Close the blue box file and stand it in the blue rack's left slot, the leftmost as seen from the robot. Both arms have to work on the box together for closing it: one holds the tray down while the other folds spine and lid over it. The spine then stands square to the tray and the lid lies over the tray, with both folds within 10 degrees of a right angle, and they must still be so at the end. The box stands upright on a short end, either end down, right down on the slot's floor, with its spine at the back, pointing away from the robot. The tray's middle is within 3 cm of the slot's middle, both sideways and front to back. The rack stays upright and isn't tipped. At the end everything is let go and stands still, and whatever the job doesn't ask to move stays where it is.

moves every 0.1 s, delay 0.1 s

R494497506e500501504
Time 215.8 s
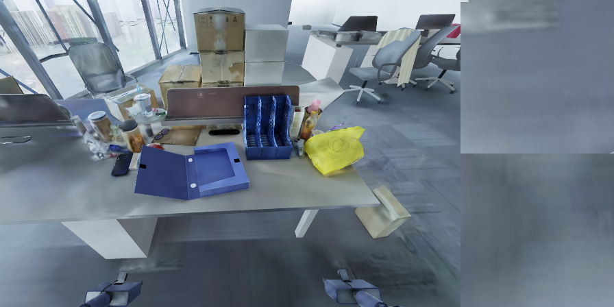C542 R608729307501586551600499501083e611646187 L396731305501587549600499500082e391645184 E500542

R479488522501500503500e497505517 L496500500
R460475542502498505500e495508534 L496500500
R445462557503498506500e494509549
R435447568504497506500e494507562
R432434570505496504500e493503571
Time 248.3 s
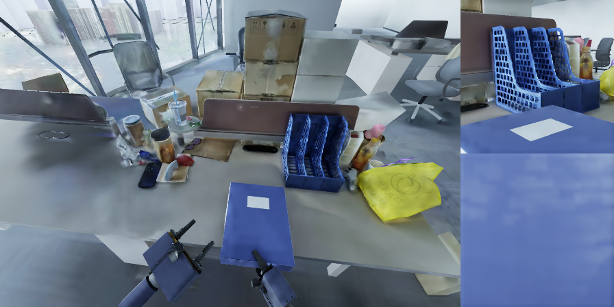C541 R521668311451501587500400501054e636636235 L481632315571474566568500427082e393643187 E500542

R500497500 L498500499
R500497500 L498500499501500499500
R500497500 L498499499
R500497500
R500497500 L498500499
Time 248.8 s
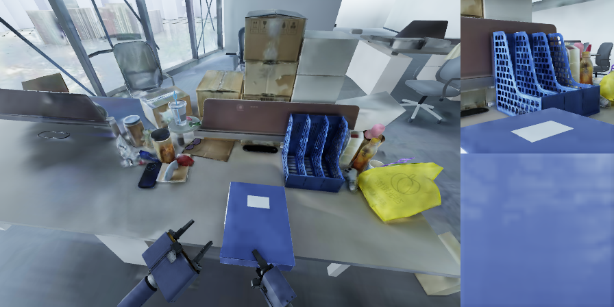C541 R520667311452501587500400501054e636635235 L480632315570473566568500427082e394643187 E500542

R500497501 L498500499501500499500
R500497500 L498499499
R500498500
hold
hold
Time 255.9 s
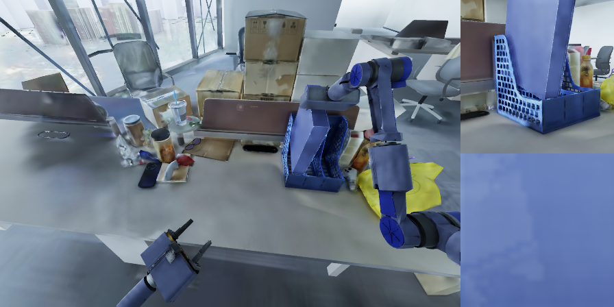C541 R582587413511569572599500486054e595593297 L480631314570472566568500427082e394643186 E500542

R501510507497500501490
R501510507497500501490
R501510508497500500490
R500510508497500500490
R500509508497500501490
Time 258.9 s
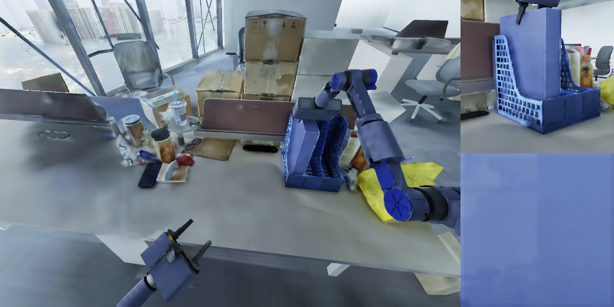C541 R584609426508581558599500486054e592579302 L480631314570472566568500427082e394643186 E500542

R500503500
R500503500
R499504500
R499503500
R499503500
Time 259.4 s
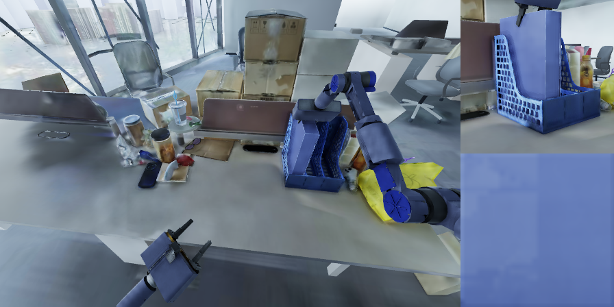C541 R584610426508581558599500486054e592579302 L480631314570472566568500427082e394643186 E500542

R500503500
R500503500
R500503501
R499502501
hold
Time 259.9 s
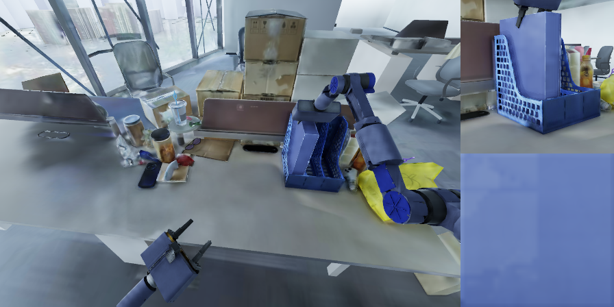C541 R584611426508581558599500486054e592580302 L480631314570472566568500427082e394643186 E500542

hold
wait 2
R500501500499500500529
R500501500499500500529
R500500500500500500522
R500500500500500500505
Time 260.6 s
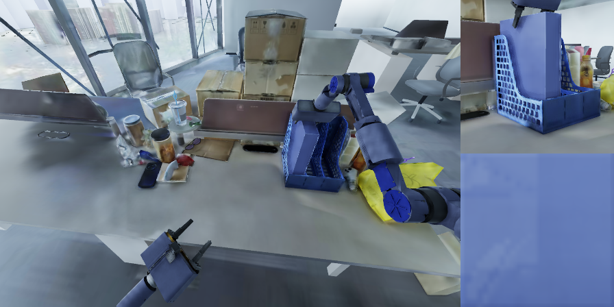C541 R584611426508581558599500486079e592579302 L480631314570472566568500427082e394643186 E500542

hold
hold
hold
R500499499
R500498499
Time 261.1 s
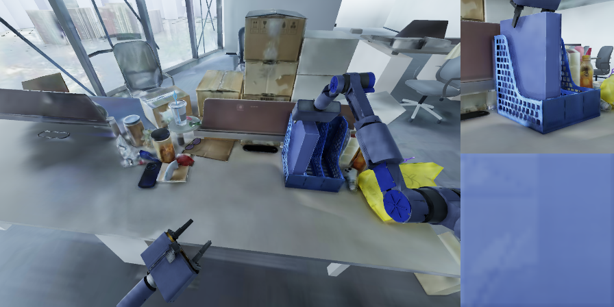C541 R584611426508581558599500486081e592579302 L480631314570472566568500427082e394643186 E500542

R499495498
R499491496
R499489496
R499489496
R499489495
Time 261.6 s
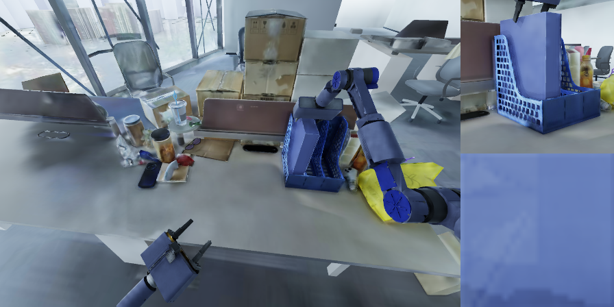C541 R584607424508581558599500486081e592579302 L480631314570472566568500427082e394643186 E500542

R500489496
R499489496
R499488495
R499488495
R499488496
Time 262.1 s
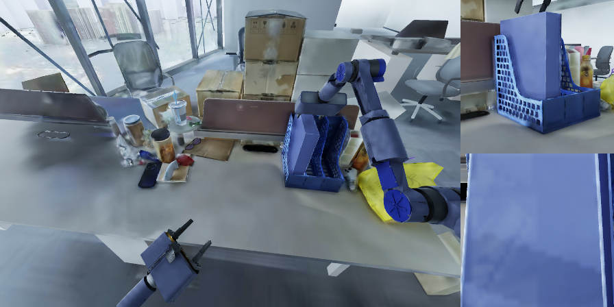C541 R584601422509581558599500486081e592579302 L480631314570472566568500427082e394643186 E500542

R499489496
R499489496
R500493498
R500496499
R499498499
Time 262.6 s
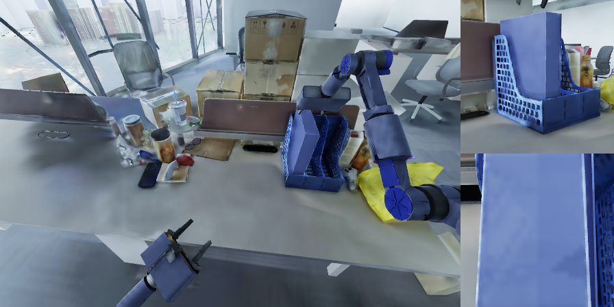C541 R584596420509581558599500486081e592578302 L480631314570472566568500427082e394643186 E500542

hold
hold
hold
hold
hold
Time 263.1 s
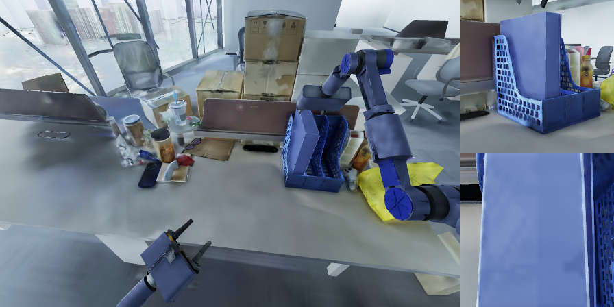C541 R583595420509581558599500486081e592578302 L480631314570472566568500427082e394643186 E500542

hold
hold
hold
hold
hold
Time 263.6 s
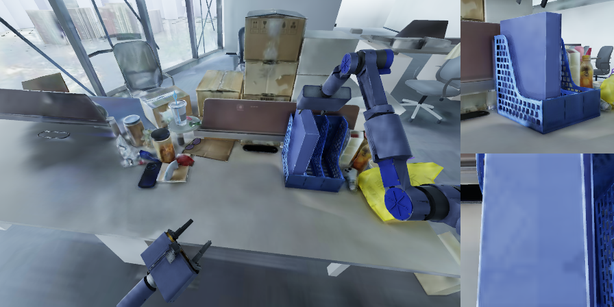C541 R583595420509581558599500486081e592578302 L480631314570472566568500427082e394643186 E500542

hold
hold
hold
hold
hold
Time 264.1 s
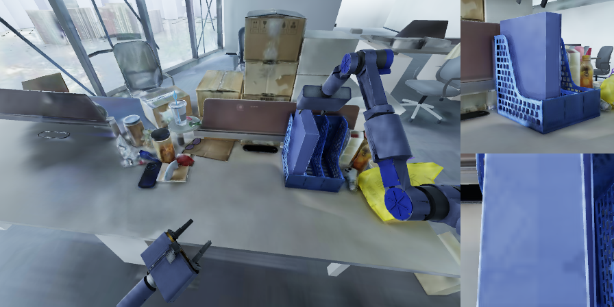C541 R583595420509581558599500486081e592578302 L480631314570472566568500427082e394643186 E500542

done
